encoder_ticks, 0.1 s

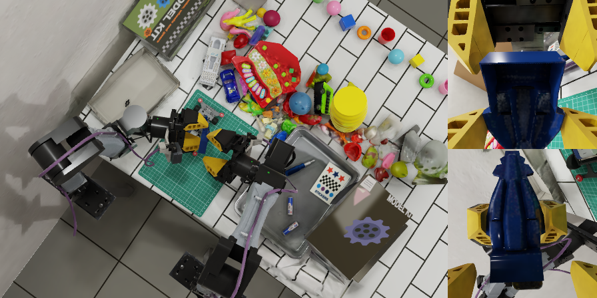R joints 10 104 66 -44 -75 47, 300 -15 163, -13 96 -26, -59 -28 -76, 76. L joints -14 102 21 76 47 54, 320 24 141, 48 -88 -5, -58 -27 -77, 55. Camera 213 -105 1422, 8 5 -100, 60 -80 1
2161,3236,2802,1551,1196,2579,76,1888,3206,2292,2908,2586,2661,55

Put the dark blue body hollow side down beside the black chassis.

2174,3225,2789,1612,1192,2616,75,1888,3206,2292,2908,2586,2661,13
